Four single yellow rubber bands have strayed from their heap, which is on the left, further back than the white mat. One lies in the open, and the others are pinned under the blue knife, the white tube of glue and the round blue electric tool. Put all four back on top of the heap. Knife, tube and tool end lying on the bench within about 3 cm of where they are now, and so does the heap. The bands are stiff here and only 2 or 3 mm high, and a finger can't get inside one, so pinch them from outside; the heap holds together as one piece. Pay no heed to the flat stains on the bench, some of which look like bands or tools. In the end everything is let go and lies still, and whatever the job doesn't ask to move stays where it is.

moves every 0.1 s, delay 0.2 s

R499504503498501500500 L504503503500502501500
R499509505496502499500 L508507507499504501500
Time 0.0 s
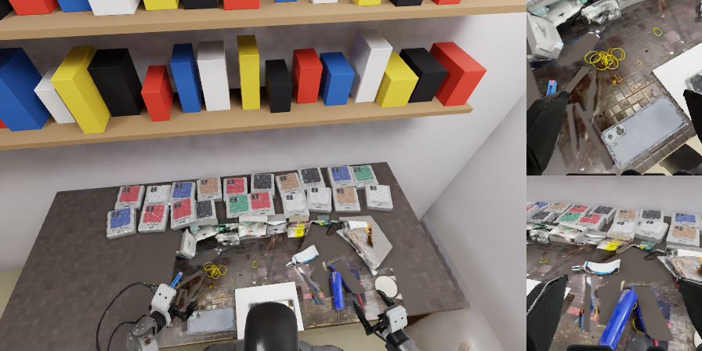C550 R572715316465527590594506535082e571737257 L438724321538558572591493458082e425719257

R497520511490506498495 L519515516498510503494
R496529516486508497495 L528522522497514505494e494494515
R494535519483510497494e503499505 L535528527496517506491e493490519
R494538520482510496500e505499511 L538530528496519505494
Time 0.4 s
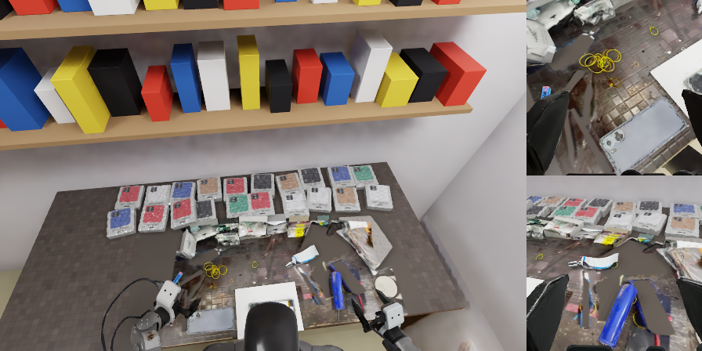C550 R571720319470535589595508529078e572737258 L443728326542560568587495450077e424718260

R491539520481508496495 L539529530497519504491
R492539520481509496500 L537530529497518504494
R492540519480509497494 L537531529497518504491
R487540518481508499500 L536531529497518504494
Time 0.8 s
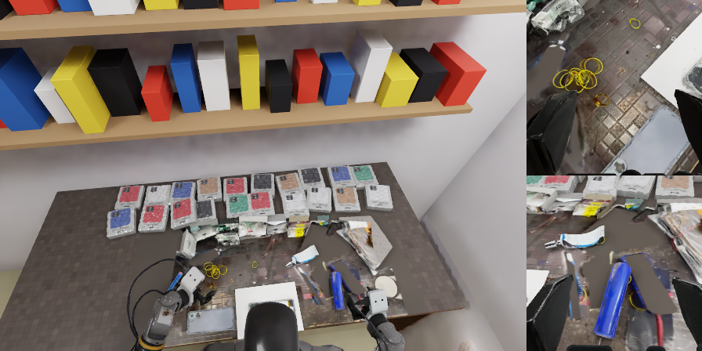C550 R571733327486555583599506513072e574737263 L456738336552567554573498432066e423710271

R487539518482508500494 L536530530497517503492
R488538519482508499500e516476509 L535529531497516502495
R490534518483508499495e517473512 L535525534499515500492
R492532517485509500500 L535513533508513496494
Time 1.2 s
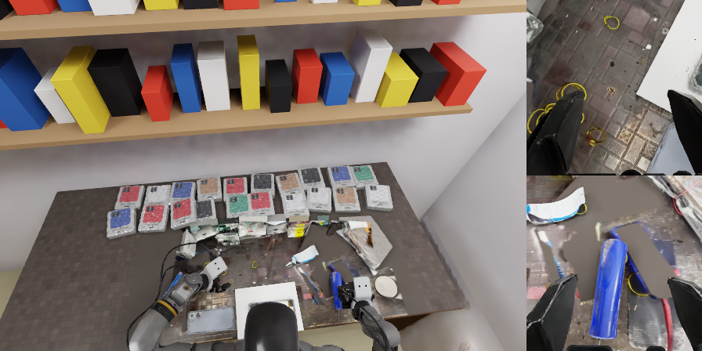C550 R568747334497572569600503501066e578732268 L468752344555577533554497416057e426698287

R493520510491507502500 L527486533515509495500
R497509504496504501500 L517470532518505497500e495520500
L509470524514502498500e498506498
R500496503 L505480514508501499500
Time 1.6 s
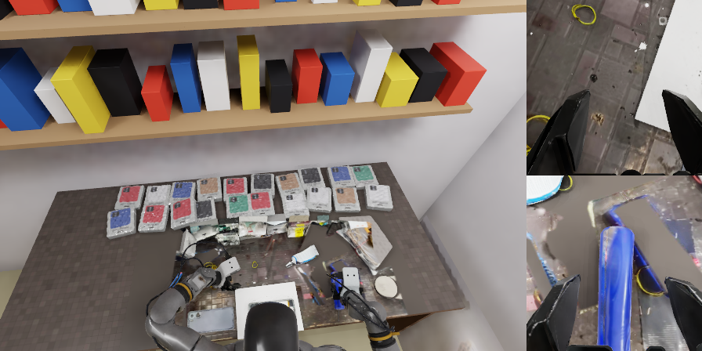C550 R566756338502582558600502493063e581727272 L476760348560575526545495411051e431701298

R500495503 L503485509506501500500
R500495503 L502489506504501500500
R500495503 L502490505504501499500
R501496502 L501493504
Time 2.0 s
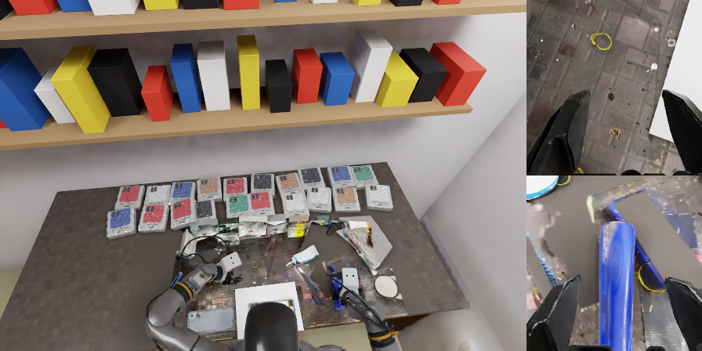C550 R565756338502582558600502493063e581727272 L477757351560574530545499411051e430703298

R500497502 L501496502
L500498501
hold
hold
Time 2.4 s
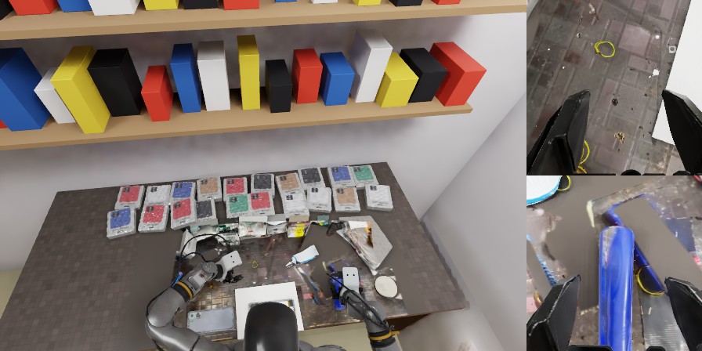C550 R566755338503581559600502492063e581727272 L477756352561573531544500410051e430702298

hold
L497499501500499501500e500499500
L490497504502499503500e499497498
L479494507503498506500e497494495
L465492509504496510500e496492491
L454488511505493513500e494490487
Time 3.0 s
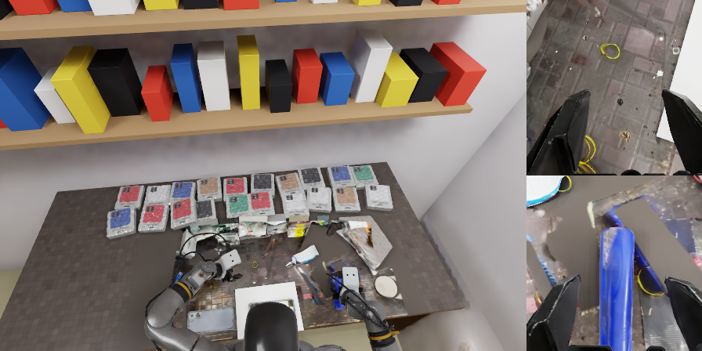C550 R566755338503581559600502492063e581727272 L475754353559573533545505411051e430701297

L443486510506491515500e493490484
L435484508506489515500e492491480
L427482503505486515500e492494477
L422482497504483514500e491497475
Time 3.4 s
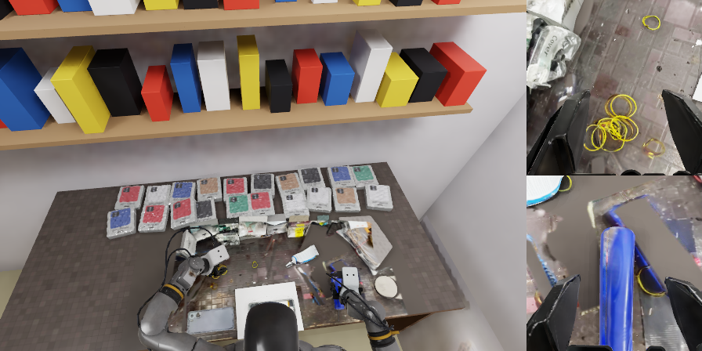C550 R566755338503581559600502492063e581727272 L457746358544577546551521416051e427698291

L420483490502481512500e491502474
L422486484501480510500e492506475
L426491479501480506500e492512476
L433500474499480502500e492519478
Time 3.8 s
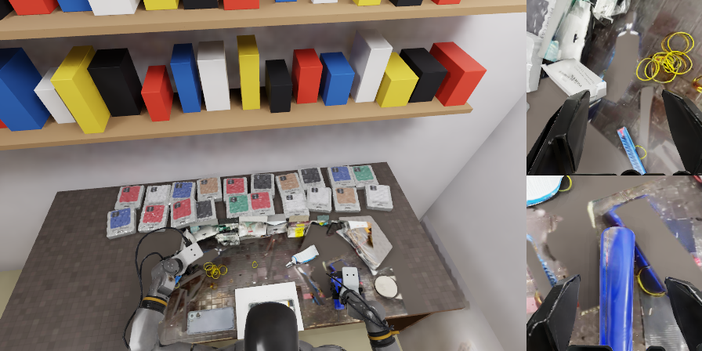C550 R566755338503581559600502492063e581727272 L429738355522579558564533430051e424699282

L441519467494480498500e493526482
L451535464489482495500e495529487
L463541467488484492500e497530491
L477542474489488490500e499530497
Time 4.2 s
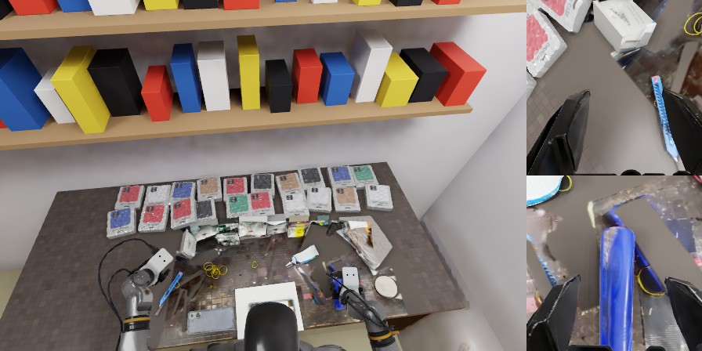C550 R566755338503581559600502492063e581727272 L408737346510576565579533449051e422706274

L488544479489491488500e501529502
L498544485489494488500e502528505
L506541491489497489500e504525509
L511537494489499490500e504521511
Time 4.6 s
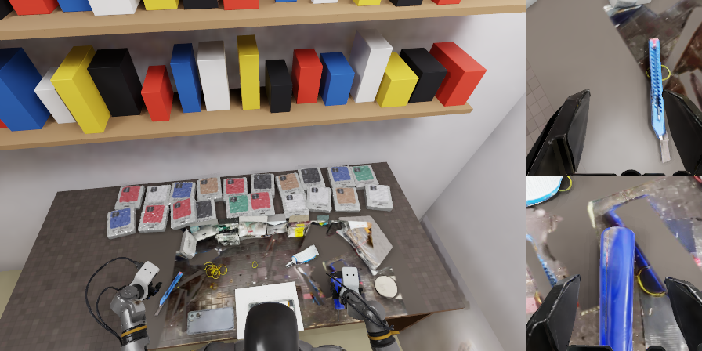C550 R566755338503581559600502492063e581727272 L403750340516577561590515458051e422718274

L514531497490501492500e504517511
L514525498492502494500e504513509
L511519498493502496500e503509507
L506512498494502498500e502504505
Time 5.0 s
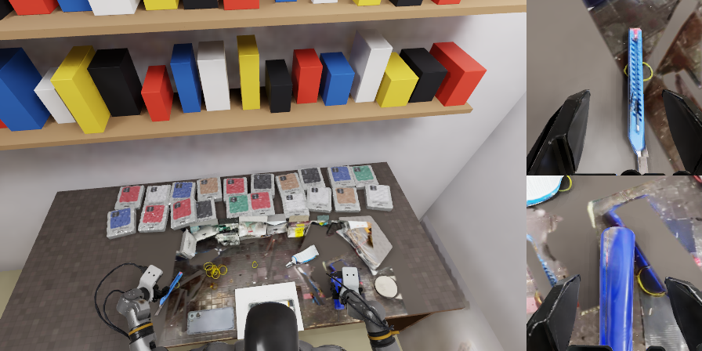C550 R566755338503581559600502492063e581727272 L409761341526579556591500458051e424725277

L502506497496501500500e500500502
L499503497497501502500
L499501497498501502500
L499500498498501502500
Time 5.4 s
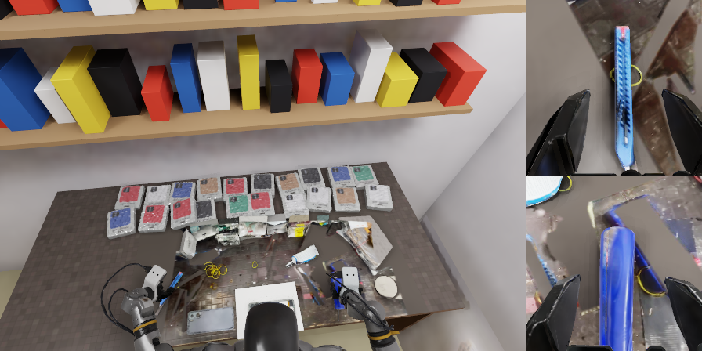C550 R566755338503581559600502492063e581727272 L411764341530579553590495457051e424728279

L499499498
L499499498498501502500
hold
hold
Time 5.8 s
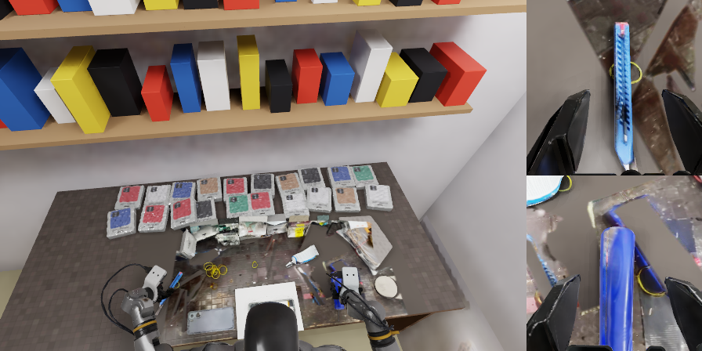C550 R566755338503581559600502492063e581727272 L410764340529580552590495457051e424727279

hold
hold
hold
R500509501 L500506499500500501493
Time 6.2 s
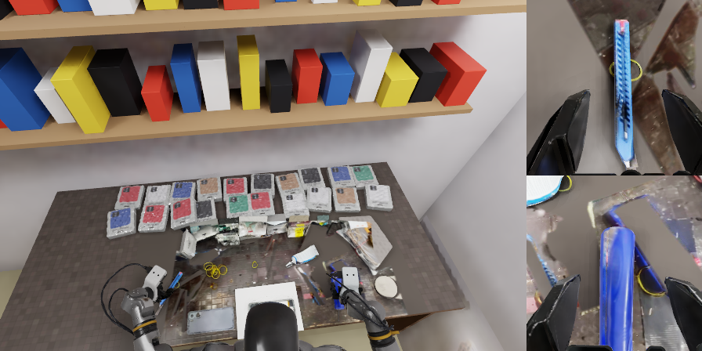C550 R566755338503581559600502492063e581728272 L410764340529581551590496457051e424727279

R499518502 L500511499500499500493
R498531503500500500495 L500519499501499500488
R498539503499500499495 L500523499501499500491
R500534501 L499521499500499500495
R502526500 L499516499
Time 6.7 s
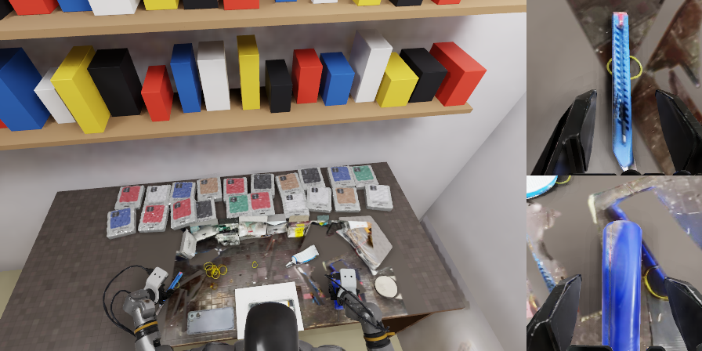C550 R564763339501581559600504493059e578732272 L411769340529580552590495457037e425729278

R502514499 L499509500
R500507499 L500505500
R500503499500500501461 L500501501501500500463
R499503499500500501461 L501501501501500500463
